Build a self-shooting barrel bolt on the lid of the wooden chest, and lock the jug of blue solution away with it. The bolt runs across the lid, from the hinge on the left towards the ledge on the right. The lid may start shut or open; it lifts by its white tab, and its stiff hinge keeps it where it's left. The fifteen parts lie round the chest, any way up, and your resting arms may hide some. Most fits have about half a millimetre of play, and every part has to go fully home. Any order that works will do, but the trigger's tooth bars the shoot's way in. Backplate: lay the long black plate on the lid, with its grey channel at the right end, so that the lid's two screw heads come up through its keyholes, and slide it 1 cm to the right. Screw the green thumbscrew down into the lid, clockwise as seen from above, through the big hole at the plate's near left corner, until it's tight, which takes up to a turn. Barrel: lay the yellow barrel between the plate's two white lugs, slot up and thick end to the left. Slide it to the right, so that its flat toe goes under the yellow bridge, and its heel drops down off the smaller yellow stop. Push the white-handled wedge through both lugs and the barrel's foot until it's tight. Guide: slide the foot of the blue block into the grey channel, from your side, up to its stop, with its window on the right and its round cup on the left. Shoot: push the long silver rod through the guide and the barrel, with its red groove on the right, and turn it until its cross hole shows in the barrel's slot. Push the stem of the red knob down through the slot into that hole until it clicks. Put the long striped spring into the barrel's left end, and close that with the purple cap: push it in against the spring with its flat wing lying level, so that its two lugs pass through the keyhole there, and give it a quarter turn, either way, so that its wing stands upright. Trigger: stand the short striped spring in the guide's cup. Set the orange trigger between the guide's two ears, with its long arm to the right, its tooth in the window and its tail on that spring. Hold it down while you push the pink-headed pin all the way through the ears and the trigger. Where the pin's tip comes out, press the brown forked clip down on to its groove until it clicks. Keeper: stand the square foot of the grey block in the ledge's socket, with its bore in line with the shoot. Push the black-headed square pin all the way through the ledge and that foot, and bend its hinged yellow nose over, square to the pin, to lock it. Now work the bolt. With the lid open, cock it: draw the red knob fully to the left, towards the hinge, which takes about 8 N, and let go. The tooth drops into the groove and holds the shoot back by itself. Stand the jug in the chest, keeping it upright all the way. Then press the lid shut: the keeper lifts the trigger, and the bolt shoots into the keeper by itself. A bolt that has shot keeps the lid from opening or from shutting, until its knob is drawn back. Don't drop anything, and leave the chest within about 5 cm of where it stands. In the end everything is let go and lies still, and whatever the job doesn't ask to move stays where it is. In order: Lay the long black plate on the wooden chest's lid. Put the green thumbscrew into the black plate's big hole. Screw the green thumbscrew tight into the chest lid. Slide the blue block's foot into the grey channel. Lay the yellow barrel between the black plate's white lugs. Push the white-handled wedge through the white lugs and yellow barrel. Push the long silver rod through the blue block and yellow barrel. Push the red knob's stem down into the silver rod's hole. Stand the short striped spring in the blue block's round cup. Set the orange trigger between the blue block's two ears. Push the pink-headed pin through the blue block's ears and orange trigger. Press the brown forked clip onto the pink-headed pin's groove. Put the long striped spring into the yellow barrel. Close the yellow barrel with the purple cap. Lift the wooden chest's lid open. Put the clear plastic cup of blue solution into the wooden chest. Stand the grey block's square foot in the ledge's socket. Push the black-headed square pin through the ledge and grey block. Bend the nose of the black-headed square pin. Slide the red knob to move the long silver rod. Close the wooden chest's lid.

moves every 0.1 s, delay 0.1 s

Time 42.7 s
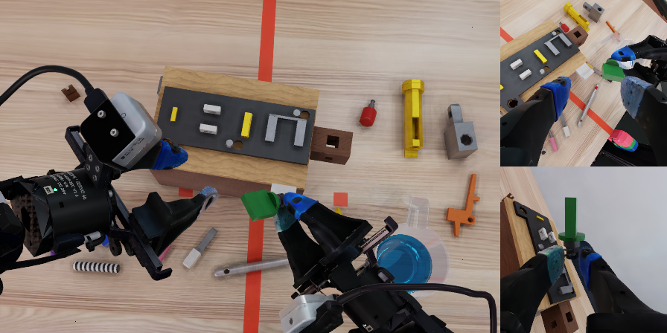C576 R504652280433498575550424542014e554636192 L486635281577552537557471423046e411617223

R479490510489498513490 L465504502504489492500
R486491506494499508490 L477510497499493496500e499493474
R486491507494499508490 L490511494496497499500e504505485
R483493508490498511490 L498506496
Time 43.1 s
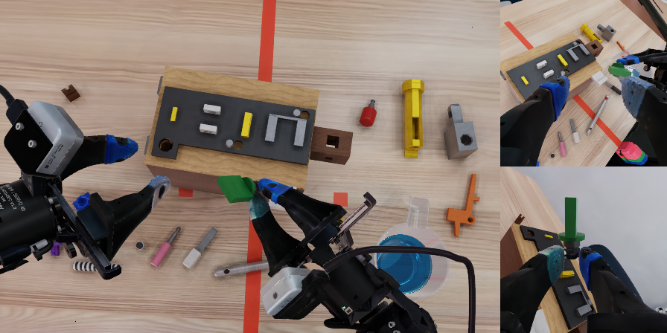C576 R499651283432500573557437553014e550639194 L478635282577544546562469427046e408610214

R480490509490498512490 L500502499
R482491508491498510490
R486492507493498509490
R488492505495499507490
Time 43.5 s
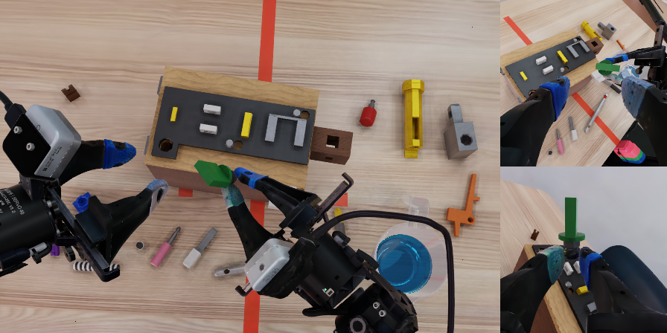C576 R492649285429500571563453563014e546641197 L478635282577544546562469428046e409612213

R489493503496499505490 Le505510497
R490492501496499505490 Le505511497
R491492502497499505490 L501498502
R491491502497499505490e500502505 L500498502
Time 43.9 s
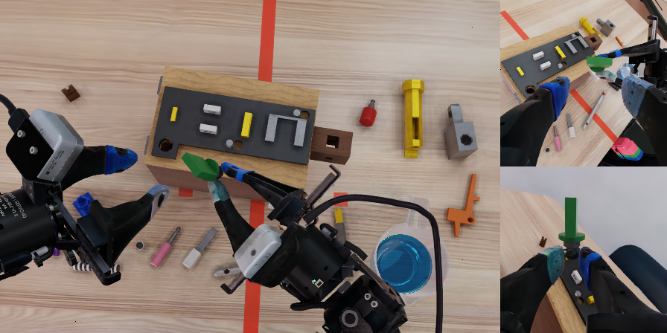C576 R489649286429502570564461566014e544642198 L478636281577545546562467428046e410614212

R491492502497499505490e501502506
R493493501499499503490
R498495501 Le504508498
R499495501 Le504507498
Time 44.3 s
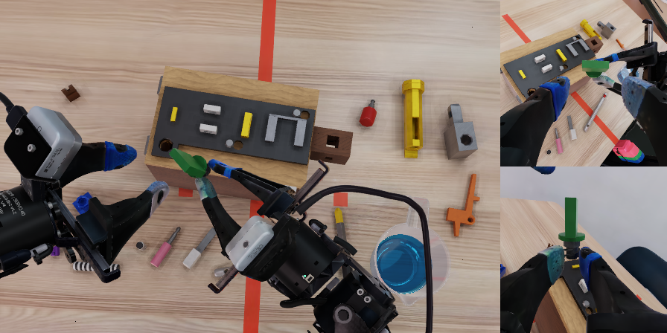C576 R487647286428502569565466568014e544642199 L478636281577545546562468428046e410614212

R499496501
R499497501
R499497501
R499497500
R499498500
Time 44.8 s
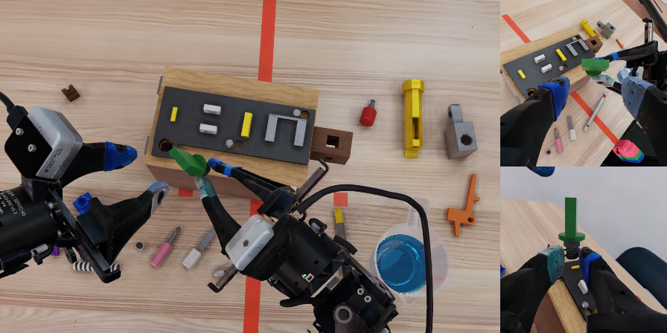C576 R487647286428501569565466568014e544642200 L478636282577544546562468428046e410615212

hold
hold
hold
L505504503
L509508505
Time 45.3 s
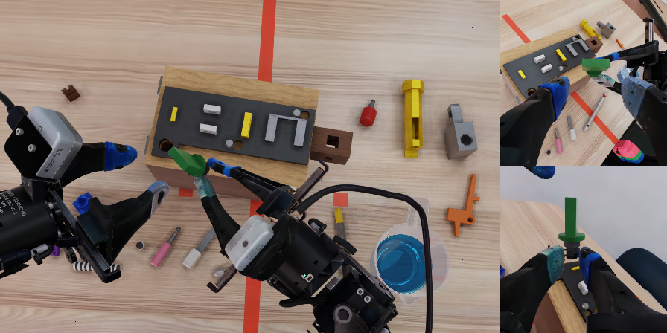C576 R487647286428501569565466568014e544642200 L478637282577545546562468428046e411616212

L512508506500501500496
L511506506
L509503506
L505502503
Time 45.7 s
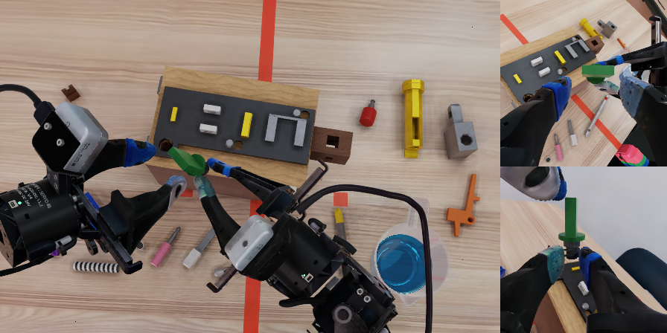C576 R487647286428501569565466568014e544642200 L482640284577545545561469427043e413620215

L504502503e507511502
L505503503e508512502
L507502504
L508503503
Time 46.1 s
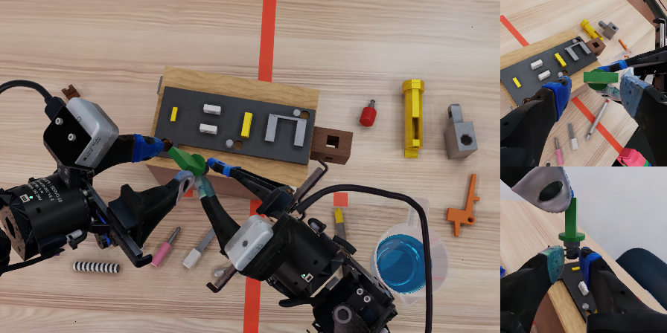C576 R486647286428501569565466568014e544642200 L484641285577545545561469427043e415623217

L506503503
L504501501500500500460
L501501500500500500460
L500501500500500500472
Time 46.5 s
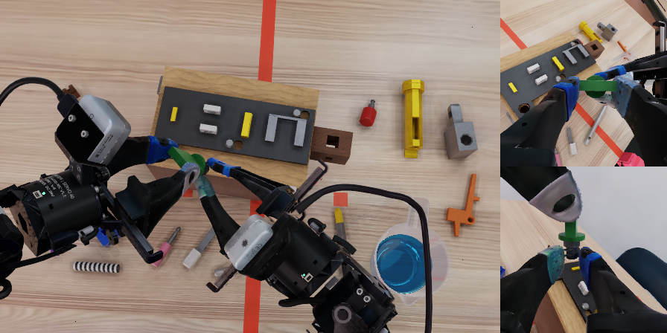C576 R486647286428501569565466568014e544642200 L485641286577545545561469427028e416625218

L500501500499500500473
L500502500499500500473
L500501500500500500473
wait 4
R500500500500500501514
R500500500500500501511
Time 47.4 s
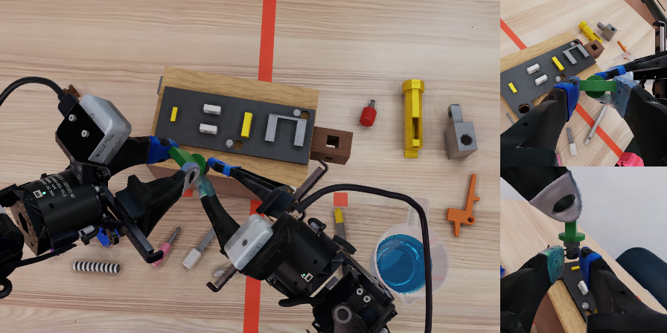C576 R486647286428501569565466568016e544642200 L485641286577545545561469427028e416625218

R500501500500500500508
hold
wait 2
R507501495
R511501490
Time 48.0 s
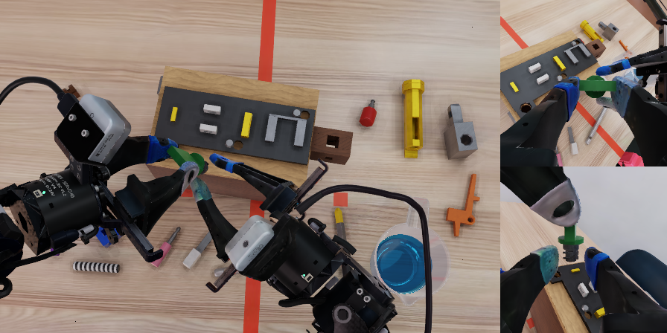C576 R487646286428499569565466568024e544642199 L485642286577545545561469427028e416625218

R512502488
R509503491
R508502493
R507502493
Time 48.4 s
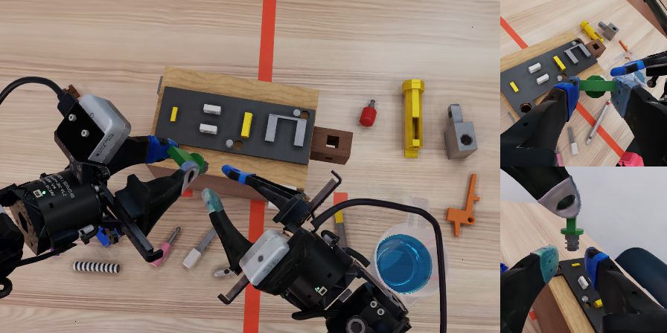C576 R490646283428499569565466568024e547640196 L485642286577545545561469427028e416625218

R507502493
R507502493
R507502493
R507502493
